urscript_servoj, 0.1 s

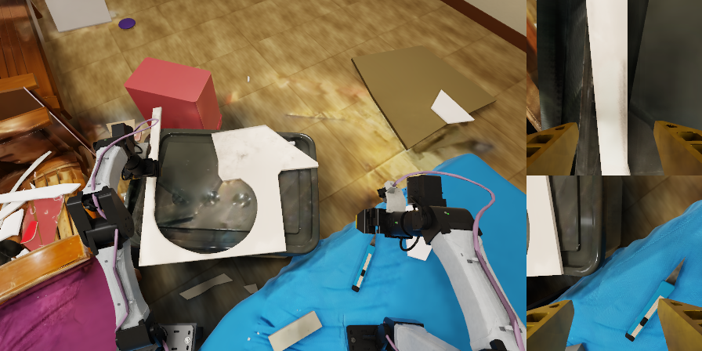R joints -5 77 61 -58 -18 1, 278 -281 166, 29 29 -91, -1 -95 -31, 66. L joints 14 146 127 -60 1 8, 516 439 21, 17 3 -98, 11 -99 -1, 60. Camera 49 7 878, 47 1 -88, 0 -100 -1
servoj([-0.0856, 1.3356, 1.0589, -1.0103, -0.3186, 0.0171]) # right
rq_move(77) # right
servoj([0.2485, 2.5560, 2.2103, -1.0513, 0.0160, 0.1375]) # left
rq_move(92) # left

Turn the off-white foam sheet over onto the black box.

rq_move(76) # right
servoj([0.2576, 2.5845, 2.1479, -0.9707, 0.0186, 0.1548]) # left
rq_move(113) # left
